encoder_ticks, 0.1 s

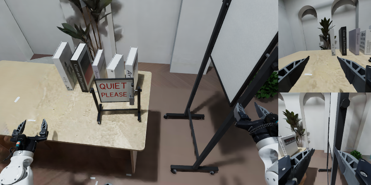R joints -104 -41 104 -126 57 25 -15, 509 -308 340, 99 10 -13, 10 -100 -1, 55. L joints 102 -59 -119 -66 -29 -21 -22, 430 609 125, 97 24 3, 25 -96 -11, 78. Camera 79 38 852, 64 9 -76, 14 -99 0
862,1581,3230,610,2696,2336,1878,55,3211,1380,692,1296,1712,1811,1795,78

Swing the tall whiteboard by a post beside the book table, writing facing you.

864,1623,3321,665,2742,2380,1944,54,3211,1380,692,1296,1712,1811,1795,78
